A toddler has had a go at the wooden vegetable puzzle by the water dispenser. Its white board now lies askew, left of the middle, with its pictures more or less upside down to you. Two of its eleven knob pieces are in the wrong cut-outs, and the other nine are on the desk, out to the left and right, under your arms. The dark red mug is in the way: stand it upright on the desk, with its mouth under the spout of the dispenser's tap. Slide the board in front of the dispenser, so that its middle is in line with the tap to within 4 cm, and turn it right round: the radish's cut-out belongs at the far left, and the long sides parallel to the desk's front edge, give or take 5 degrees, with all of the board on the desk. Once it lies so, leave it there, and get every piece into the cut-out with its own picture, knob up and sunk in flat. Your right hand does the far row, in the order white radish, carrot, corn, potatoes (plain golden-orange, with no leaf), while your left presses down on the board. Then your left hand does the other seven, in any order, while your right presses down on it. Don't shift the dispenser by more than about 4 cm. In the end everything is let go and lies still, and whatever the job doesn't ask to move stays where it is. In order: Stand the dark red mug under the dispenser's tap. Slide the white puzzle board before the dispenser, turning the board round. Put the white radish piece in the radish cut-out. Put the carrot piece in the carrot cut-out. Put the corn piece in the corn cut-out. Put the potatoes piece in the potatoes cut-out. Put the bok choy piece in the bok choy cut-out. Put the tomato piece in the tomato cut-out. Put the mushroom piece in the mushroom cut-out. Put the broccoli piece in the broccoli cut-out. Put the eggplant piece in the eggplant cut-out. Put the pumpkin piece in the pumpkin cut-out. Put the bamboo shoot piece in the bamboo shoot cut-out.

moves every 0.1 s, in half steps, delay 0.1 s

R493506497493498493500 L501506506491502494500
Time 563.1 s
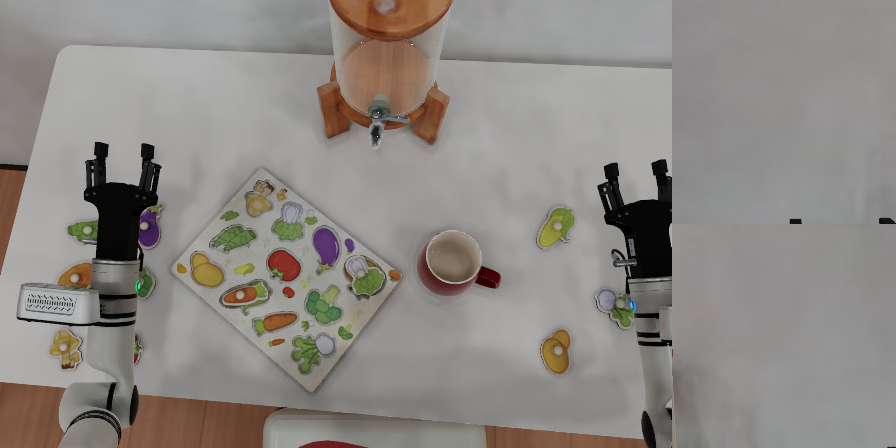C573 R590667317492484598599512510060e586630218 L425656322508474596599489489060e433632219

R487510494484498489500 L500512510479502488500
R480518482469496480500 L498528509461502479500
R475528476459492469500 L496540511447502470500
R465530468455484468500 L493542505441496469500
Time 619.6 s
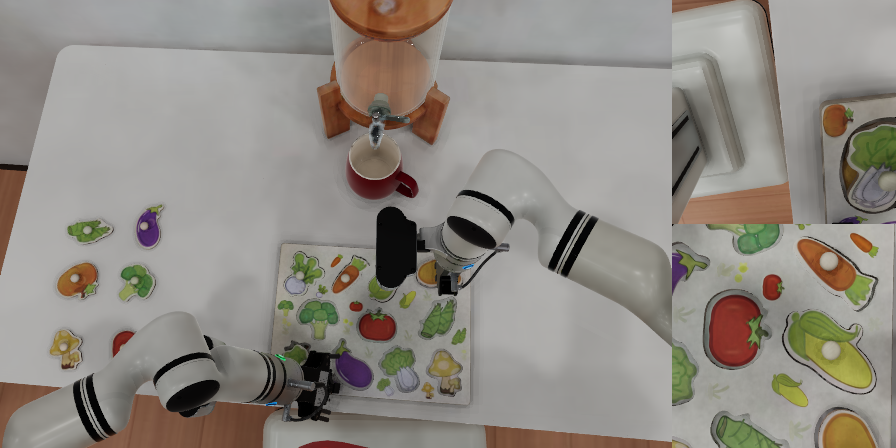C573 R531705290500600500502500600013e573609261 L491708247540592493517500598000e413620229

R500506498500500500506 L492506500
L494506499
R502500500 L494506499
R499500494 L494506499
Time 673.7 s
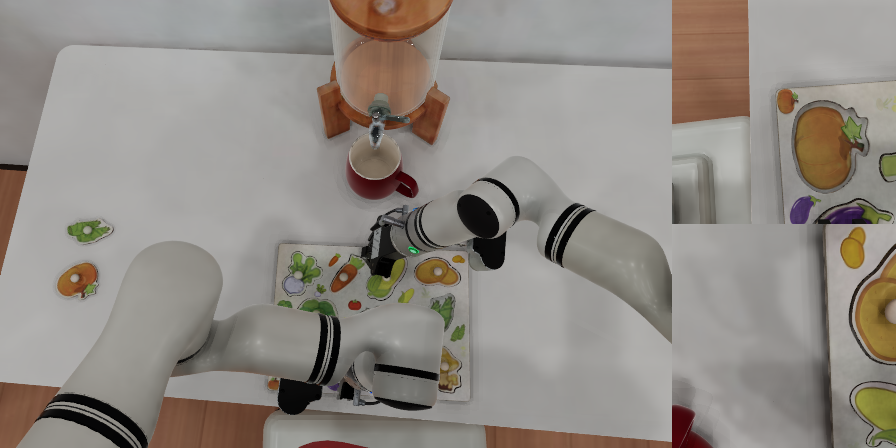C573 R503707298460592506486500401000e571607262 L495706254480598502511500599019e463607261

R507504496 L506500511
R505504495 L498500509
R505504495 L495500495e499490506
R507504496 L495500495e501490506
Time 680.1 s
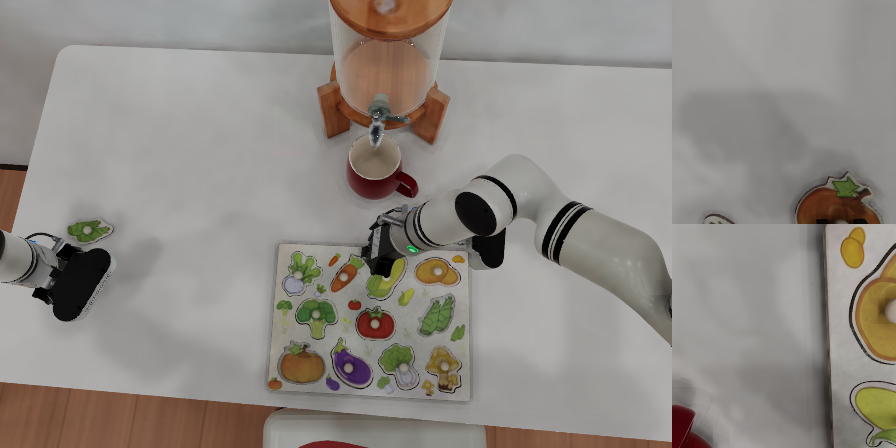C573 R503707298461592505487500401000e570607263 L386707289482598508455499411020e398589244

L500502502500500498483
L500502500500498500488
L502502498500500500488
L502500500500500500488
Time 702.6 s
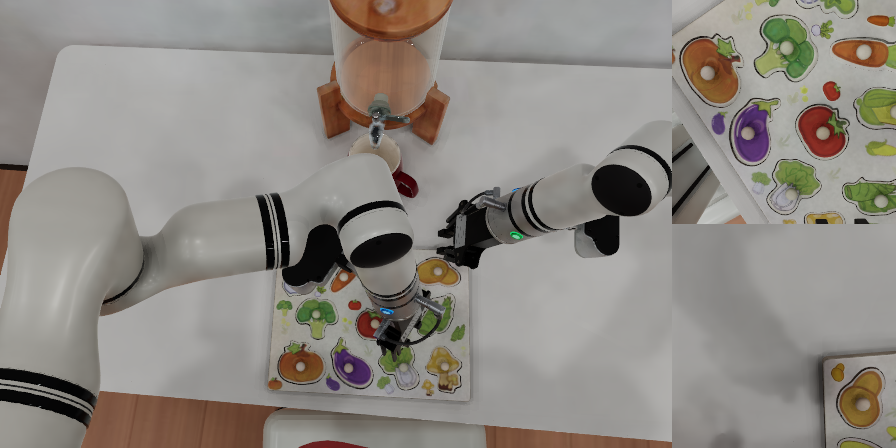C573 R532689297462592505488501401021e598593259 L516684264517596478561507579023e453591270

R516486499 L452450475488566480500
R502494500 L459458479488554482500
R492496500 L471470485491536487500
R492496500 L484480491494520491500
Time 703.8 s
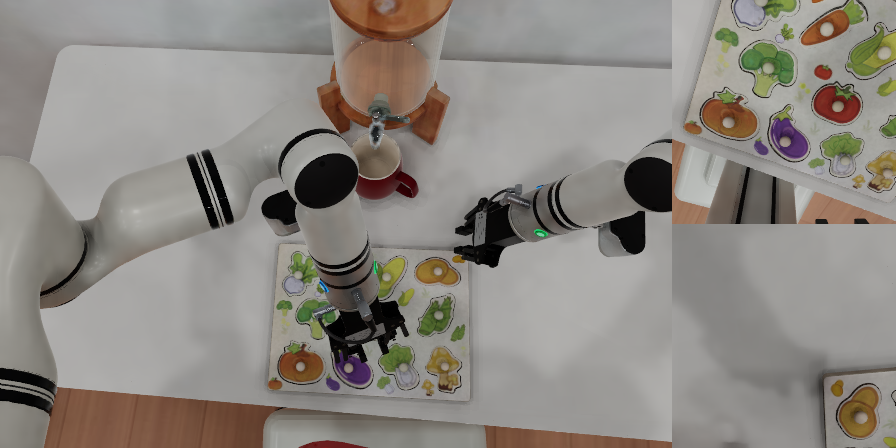C573 R536687297462592505487500401023e602592257 L504672258515590460594500535023e444588271

hold
hold
hold
hold
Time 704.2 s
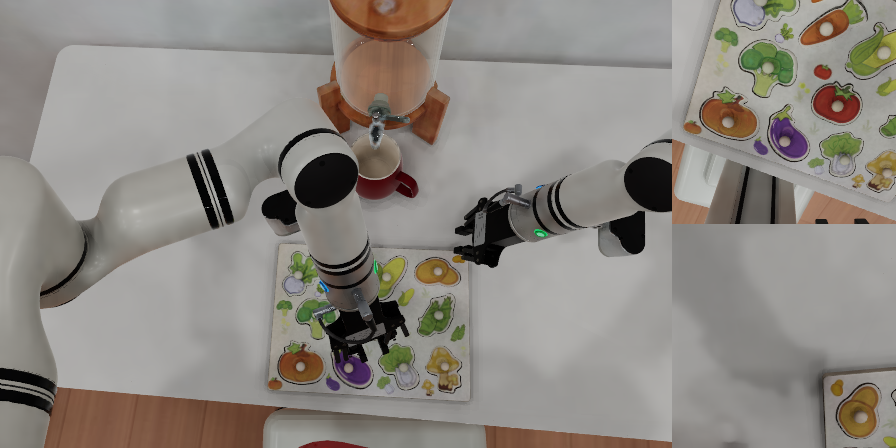C573 R536687297462592505487500401023e602592257 L505672258515590460594500535023e444588271

hold
hold
hold
hold
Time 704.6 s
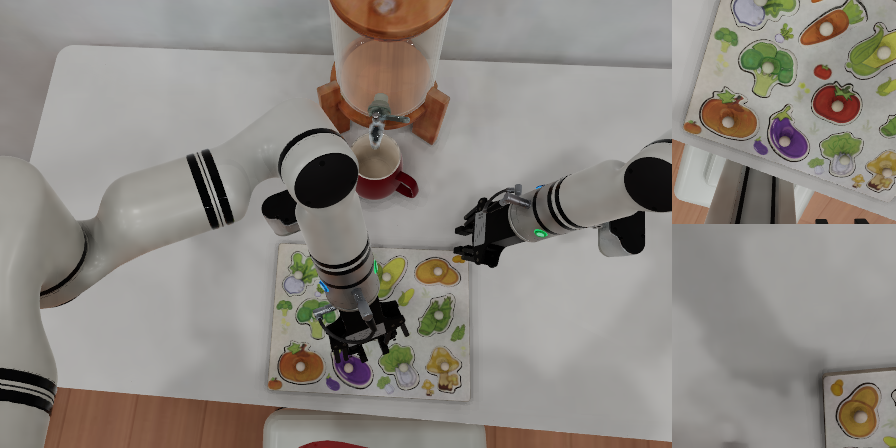C573 R536687297462592505487500401023e602592257 L505672258515590460594500535023e444588271

done
